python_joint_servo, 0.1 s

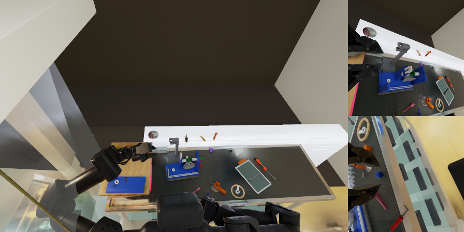R joints -25 -72 69 -157 80 11 96, 253 -211 58, 46 -18 -87, 36 93 0, 43. L joints -69 65 -45 -137 44 62 -35, 466 110 287, 47 -55 -69, -88 -20 -44, 22. Camera -85 24 1179, 68 -4 -73, -3 -100 2
right.servo_j([-0.430, -1.250, 1.199, -2.739, 1.396, 0.184, 1.682])
right.gripper.move(0.043)
left.servo_j([-1.210, 1.138, -0.787, -2.392, 0.768, 1.075, -0.617])
left.gripper.move(0.022)

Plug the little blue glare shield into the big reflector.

right.servo_j([-0.426, -1.251, 1.198, -2.715, 1.392, 0.181, 1.658])
